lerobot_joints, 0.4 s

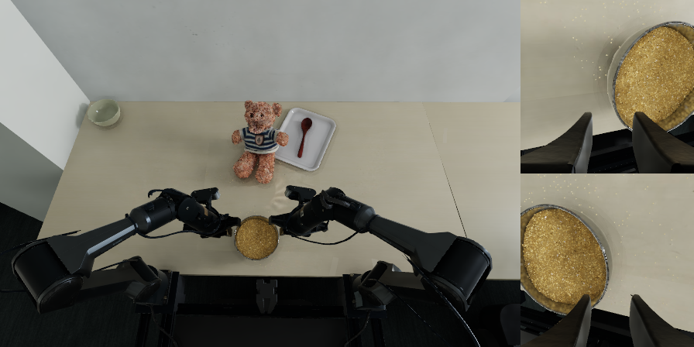R joints 49 76 -40 21 46 33, 138 -80 129, -2 34 -94, 0 -94 -34, 29. L joints -41 72 -35 -21 46 -28, 132 105 127, -1 -34 -94, 1 -94 34, 29. Camera -96 -18 920, 47 2 -88, 2 -100 -2
{"right_j1.pos": 49.0, "right_j2.pos": 76.3, "right_j3.pos": -40.4, "right_j4.pos": 20.8, "right_j5.pos": 45.5, "right_j6.pos": 32.6, "right_grip.pos": 29, "left_j1.pos": -40.9, "left_j2.pos": 72.4, "left_j3.pos": -35.4, "left_j4.pos": -21.5, "left_j5.pos": 46.3, "left_j6.pos": -27.8, "left_grip.pos": 29}

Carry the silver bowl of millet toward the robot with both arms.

{"right_j1.pos": 48.6, "right_j2.pos": 76.0, "right_j3.pos": -40.4, "right_j4.pos": 21.6, "right_j5.pos": 45.6, "right_j6.pos": 31.9, "right_grip.pos": 30, "left_j1.pos": -40.7, "left_j2.pos": 72.3, "left_j3.pos": -35.5, "left_j4.pos": -21.5, "left_j5.pos": 46.3, "left_j6.pos": -27.8, "left_grip.pos": 30}
